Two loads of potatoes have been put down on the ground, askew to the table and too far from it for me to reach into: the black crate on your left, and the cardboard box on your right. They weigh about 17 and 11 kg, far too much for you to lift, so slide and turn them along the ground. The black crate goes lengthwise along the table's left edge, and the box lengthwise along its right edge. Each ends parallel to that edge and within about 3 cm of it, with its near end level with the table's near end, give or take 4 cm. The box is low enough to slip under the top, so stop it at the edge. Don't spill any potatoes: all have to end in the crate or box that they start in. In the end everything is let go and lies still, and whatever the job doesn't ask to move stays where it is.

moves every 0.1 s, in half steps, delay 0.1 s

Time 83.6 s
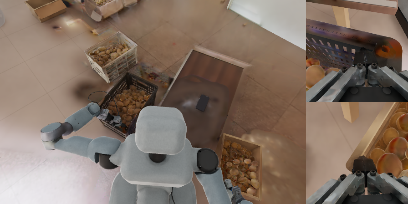C560 R621835284484581557596499527000e583707207 L454814375575563481475500403000e372715321

R429502510503492514500 L558484465496510489500
R427502511503492514500e506492500 L558484465496510489500
R427502511501492515500e506490500 L559484464496510489500
R426502512500492513500 L561482463496510489500
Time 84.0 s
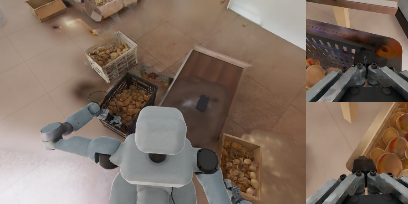C560 R620835284485581557596499526000e583706207 L455814375575563481475500403000e372715321

R426502512502492512500 L563482463496510489500
R424500512503490514500 L563482463496510489500
R424500512503490514500 L565482462498510488500
R422500513503490514500 L567482461498510488500
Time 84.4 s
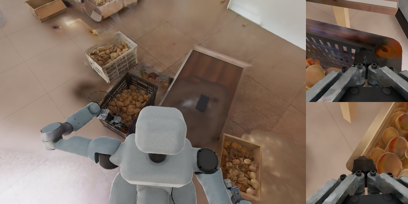C560 R620835284486581557597499526000e583706207 L455814375575563481476499403000e372715321

R422500513503492514500 L569482461497510486500
R422500515503492514500 L569482461495510487500
R422502515503492514500e507492502 L571482460495510487500
R426502513503492514500e509492501 L571482460497510486500
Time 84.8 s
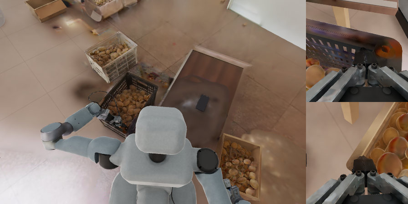C560 R619835285486581558597499525000e582705207 L455814375575563481476500403000e372714321

R426502513501492515500 L573482459497510486500
R426502513503492514500 L573482459495510487500
R425502516502490512500 L571482460496510489500
R500500500500500500500 L500500500500500500500
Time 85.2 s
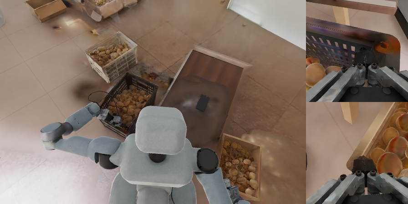C560 R619835285486581557597499524000e583704207 L455814375575563480475500403000e372715321

L500500500500500500500
R501500497 L505498496
L505498496
hold
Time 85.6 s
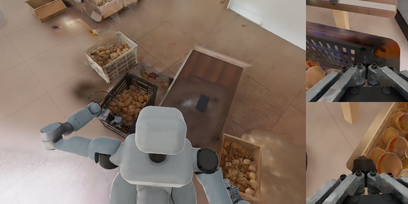C560 R618835285485580558597500525000e583704207 L456813375576562480475500403000e372715321

hold
hold
R480500505499496503500 L517496488499502498500
R462500511498492507500 L531492474498506494500
R448498514501490508500 L543488466497508491500
